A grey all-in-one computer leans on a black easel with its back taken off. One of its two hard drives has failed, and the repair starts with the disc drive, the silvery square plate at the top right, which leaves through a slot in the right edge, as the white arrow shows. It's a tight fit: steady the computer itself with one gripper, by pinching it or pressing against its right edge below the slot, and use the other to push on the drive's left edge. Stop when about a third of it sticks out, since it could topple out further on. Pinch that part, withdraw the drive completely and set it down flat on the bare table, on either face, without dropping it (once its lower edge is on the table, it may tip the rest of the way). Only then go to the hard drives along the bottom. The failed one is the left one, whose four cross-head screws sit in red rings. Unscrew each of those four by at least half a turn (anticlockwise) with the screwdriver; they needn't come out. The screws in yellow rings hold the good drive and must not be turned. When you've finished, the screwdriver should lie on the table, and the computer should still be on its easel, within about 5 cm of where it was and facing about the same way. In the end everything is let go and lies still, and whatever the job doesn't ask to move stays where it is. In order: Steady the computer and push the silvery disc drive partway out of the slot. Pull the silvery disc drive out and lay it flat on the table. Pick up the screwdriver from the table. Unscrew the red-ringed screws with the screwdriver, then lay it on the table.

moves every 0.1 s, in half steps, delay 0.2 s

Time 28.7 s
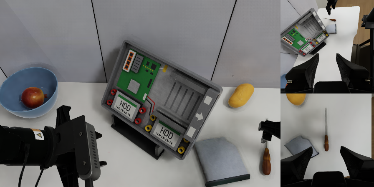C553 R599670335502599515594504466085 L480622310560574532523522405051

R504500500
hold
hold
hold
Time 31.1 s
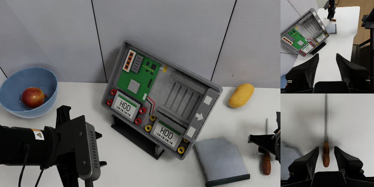C553 R599693337502599513595502468046 L480622310560574532523522405051

R498506494
R498506494
R498504494
hold
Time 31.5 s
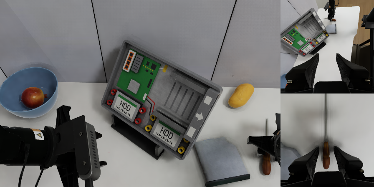C553 R599694337502599513595502468046 L480622310560574532523522405051

hold
hold
hold
hold
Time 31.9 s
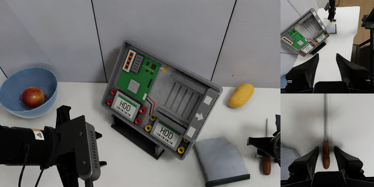C553 R599695336502599513594502467046 L480622310560574532523522405051

R500500500502500498460
R500500500502500498460
R500498502500500500470
R500498502500500500481
R500498502500500500481
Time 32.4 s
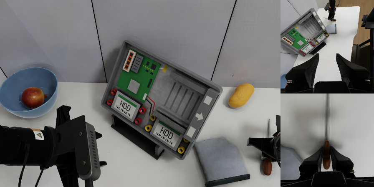C553 R600695336503599513594502467020 L480622310560574532523522405051

R500498502500500500481
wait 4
R500476502
R500454502
R497432514508502500490
R492418529514504501490
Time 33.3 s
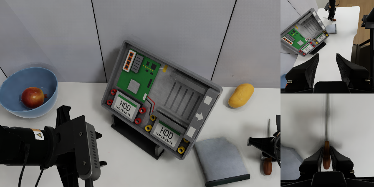C553 R600693336503599512594502467020 L480623310560574532523522405051

R488418537516504503490
R482416539518506503490
R478416539520508505490
R474414539522508505490
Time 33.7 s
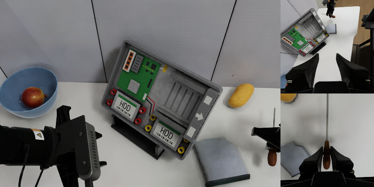C553 R599680340503598519594504466020 L480622310560574532523522405051

R480436529518506505490
R477436527518506507490
R475428527519508509490
R472416532523508509490
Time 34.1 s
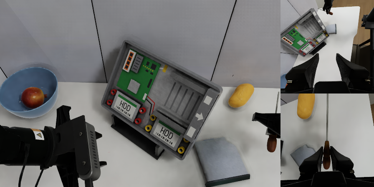C553 R597670345503596529593508464020 L480622310560574532523522405051

R475432525518506507490
R473432524519506509490
R469426522519508511490
R465414524521508511490
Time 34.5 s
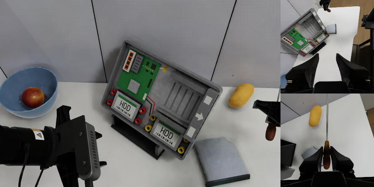C553 R594659349501593538591515461020 L480623310560574532523522405051

R471432520519506509490
R471430516519506511490
R467426514519506513490
R461412516523508515490
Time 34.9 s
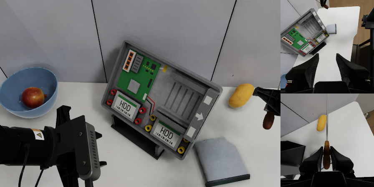C553 R590649352499589545589521460020 L480623310560574532523522405051

R467430514519506511490
R464430510517506513490
R462424506517504515490
R456412504521504519490
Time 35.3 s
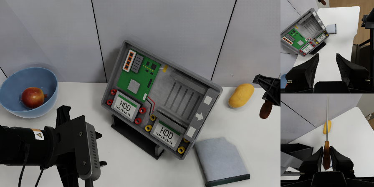C553 R586638354496585553586530459020 L480623310560574532523522405051

R464430504517504515490
R462430502517504517490
R458426498517504519490
R450416497519504523490
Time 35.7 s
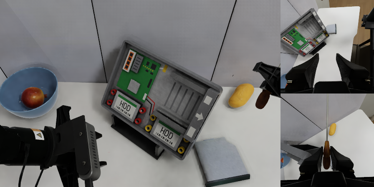C553 R580627354491579560582540459020 L480623310560574532523522405051

R460432498515504517490
R458432494513502519490
R453430491513502523490
R445420485516502527490
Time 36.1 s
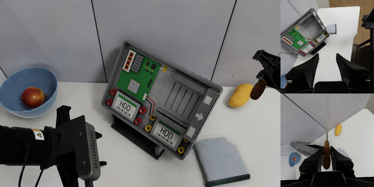C553 R575618354486574566578549461020 L480623310560574532523522405051

R455434490513502521490
R453436487511502523490
R447436483509500526490
R437428477510500532490
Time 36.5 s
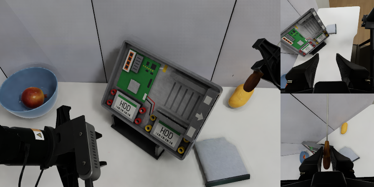C553 R567608352479568570570560462020 L480623310560574532523522405051

R451440483507500524490
R447446479504500528490
R439448475502500532490
R432446472502498534490
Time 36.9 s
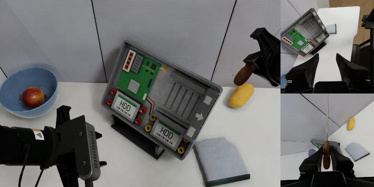C553 R559600349471563572562570463020 L480623310560574532523522405051

R424450468496498536490
R420456466492498538490
R432466470492498534490
R430480470488498533490
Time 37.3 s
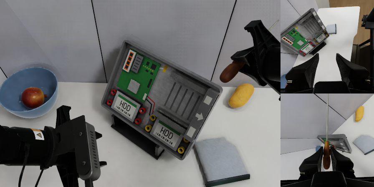C553 R548594344460560570548578461020 L480623310560574532523522405051

R422488468482496535490
R434490474484496529490
R433502476479496527490
R427516478475496525490
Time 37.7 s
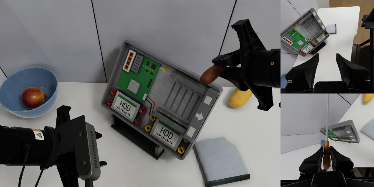C553 R537593339450558564536581454020 L480623310560574532523522405051

R437518483477498521490
R437528481473498520490
R433536480469498520490
R439534481473498518490
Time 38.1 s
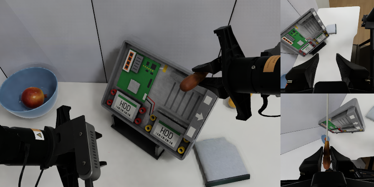C553 R528596336443560556528578445020 L480623310560574532523522405051

R439542479471498514490
R437552477467500512490
R443554477466500510490
R443560475466500510490
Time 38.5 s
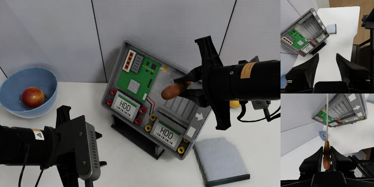C553 R518603332438564545523570432020 L480623310560574532523522405051

R444566473464500508490
R444566473466500506490
R446570471466500504490
R448574469464502502490
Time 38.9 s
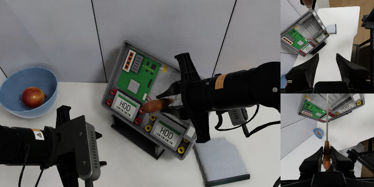C553 R510613329436569534520557421020 L480623310560574532523522405051

R450574467464502502490
R452576465464502500490
R456572464468502500490
R460564468472502498490
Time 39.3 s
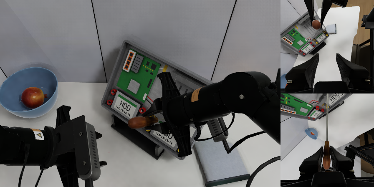C553 R502624324437574521520542412020 L480623310560574532523522405051

R466554472476502499490
R475538481482502499490
R479530483486502501490
R479526483488502501490
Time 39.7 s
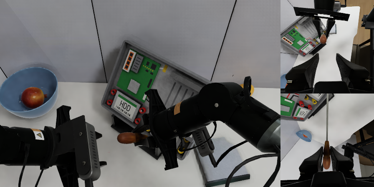C553 R498633320438578512520531407020 L480623310560574532523522405051

R479524483490502501490
R481522487490502501490
R483520489490502501490
R483520491492502500490
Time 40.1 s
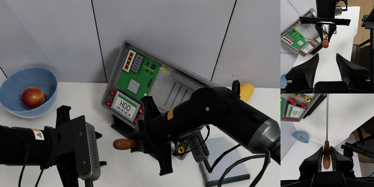C553 R496636318439579509521526406020 L480623310560574532523522405051

R481518489492502502490
R481514489492502502490
R486510493494502502490
R490508497
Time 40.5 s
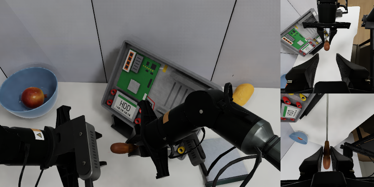C553 R494639316440580507521523405020 L480623310560574532523522405051

R492504496
R492504498
R492504498
R494502498
R496502498
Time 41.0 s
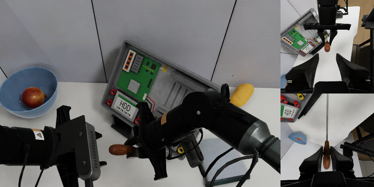C553 R493639316440580506520522405020 L480623310560574532523522405051

hold
hold
hold
hold
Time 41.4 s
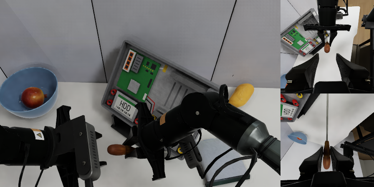C553 R493640316439579506519522404020 L480623310560574532523522405051

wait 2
L516512507496502500500
L531522514
L529518514496502498500
L527516517
L523514515
L523516515
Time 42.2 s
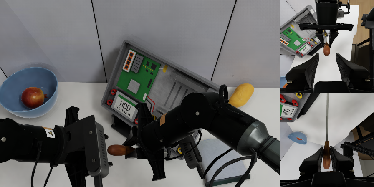C553 R493640316439579506519522404020 L483627312560575528522519404051

L519514511
L517512509
L516512507
L516512507
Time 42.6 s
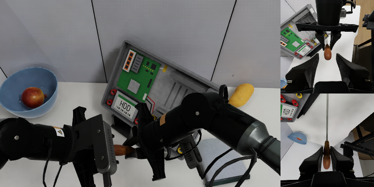C553 R493640316439579506519522404020 L486630314560575528522519404051

L514512507
L514510507
L512506505
L508502504
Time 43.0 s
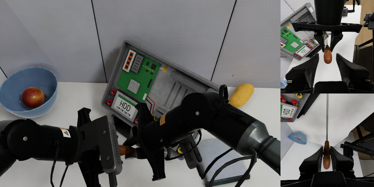C553 R493640316439579506519522404020 L488632314560575528522519404051

L506500502
L504498502
L504498502
L504498502
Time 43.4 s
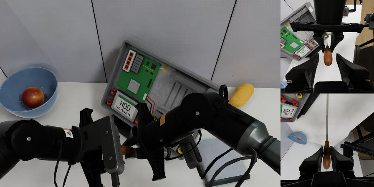C553 R493640316439579506519522404020 L488632315560575529522519404051

L504498502
hold
hold
L500500500502500500460
L500500500500500500460
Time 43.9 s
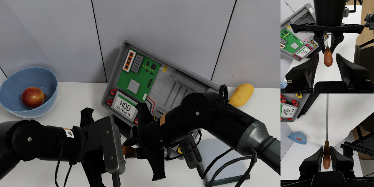C553 R493640316439579506519522404020 L489632315560574529522519404051

L500500500500500500464
L500498500500500500477
L500498500500500500477
L500498500500500500477
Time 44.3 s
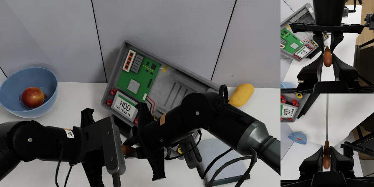C553 R493640316439579506519522404020 L489632315560574529522520404024

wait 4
R500500498500500500533
R500500500500500500533
R500500500500500500525
R502500500500500500506
hold
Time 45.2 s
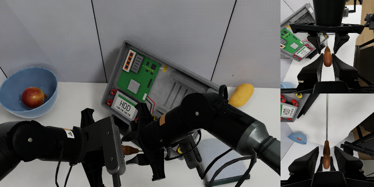C553 R493640316439579506519522404052 L489632315560574529522520404024

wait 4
R516480499
R534458498
R548440495
R558428499
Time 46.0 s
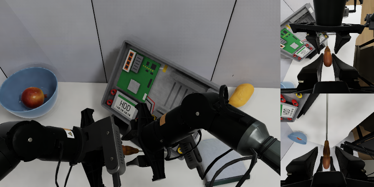C553 R494638315439579506519522404052 L489632315560574529522519404024

R544440502
R547462525502508498500 L486504505504494502490
R555484547502516498500 L474506509506490504490
R564494563504522498500 L465508514508486506490
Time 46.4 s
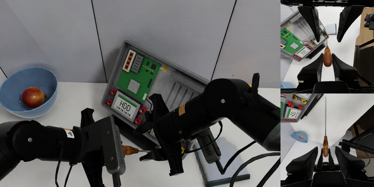C553 R502629315439579505519520404052 L489632315560574529522519404024

R549494549504516498500 L471506514508488506490
R551494545504516498500 L461506518510486505490
R559494551504518498500 L451508523512482507490
R565494555504520498500 L445510525515478509490
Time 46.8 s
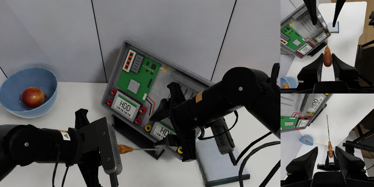C553 R510629323440579511509520402052 L485633316556575534526523406024

R555494545504516498500 L455508521512482507490
R546494536504514498500 L455510524514482505490
R544494532504512498500 L455510528516482505490
R540494530504512498500 L455510528516482505490
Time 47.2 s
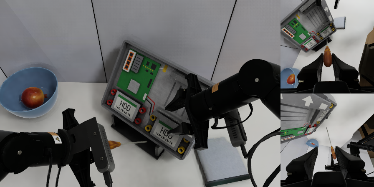C553 R518630330441579516499520402052 L478635319550576542533529410024

R538494528504510498500 L459508526516482505490
R525494519504506498500 L473504518512488503490
R515492511 L483506519510492501490
R508492508 L491506519508494502490
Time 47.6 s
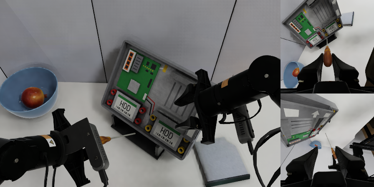C553 R524630334443579520493519402052 L472637323543574552540536416024

R506492506 L493508520508494502490
R506492506 L495514520506494502490
R506492506 L497516520506496502490
R506492506 L497518518506496502490
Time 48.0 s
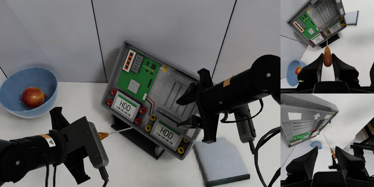C553 R524630334443579520493519402052 L471636325542572555542538418024

R504494504 L497514514
R502496502 L498510508
L498508504
L498506502
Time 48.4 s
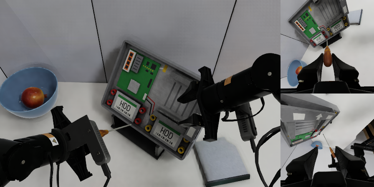C553 R525629335443580521493521403052 L471638327541571557544540419024

L498506502
L496506502
L498506502
L498504502
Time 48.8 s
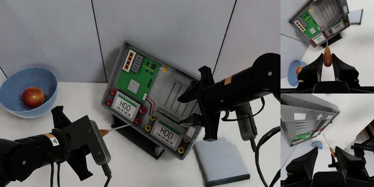C553 R525629335443579522493521403052 L471639327540571558544540420024

hold
hold
hold
L500506504508512508490
